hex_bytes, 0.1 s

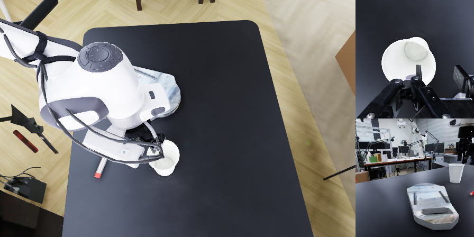R -85 698 269, 12 99 -7, -89 14 44, 49. Camera 836, 0 89 45, 100 0 0

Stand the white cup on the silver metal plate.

7EF7F584880080080073C
